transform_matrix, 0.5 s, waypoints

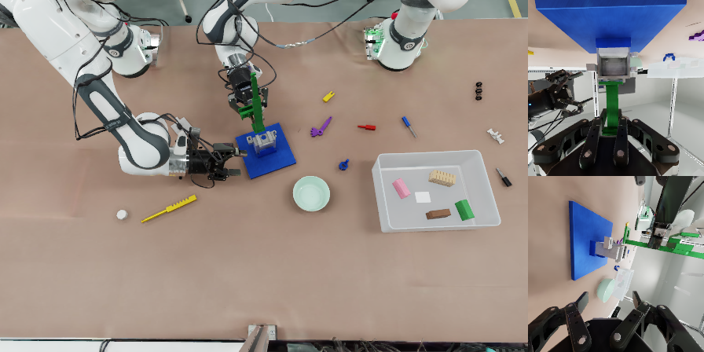R 493 -47 119, -9 94 -33, -33 29 90, 86. L 357 -3 169, 94 35 1, -35 94 0, 24. Camera 871 50 1022, -35 -4 -94, 0 100 -4
right matrix: -0.940 -0.330 -0.087 0.493 -0.188 0.287 0.939 -0.047 -0.285 0.899 -0.331 0.119; gripper: 0.086
left matrix: 0.013 -0.349 0.937 0.357 0.003 0.937 0.349 -0.003 -1.000 -0.002 0.014 0.169; gripper: 0.024

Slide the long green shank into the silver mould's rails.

right matrix: -0.939 -0.331 -0.087 0.493 -0.188 0.286 0.940 -0.047 -0.286 0.899 -0.331 0.119
left matrix: -0.003 -0.349 0.937 0.358 0.001 0.937 0.349 0.002 -1.000 0.002 -0.003 0.165; gripper: 0.000
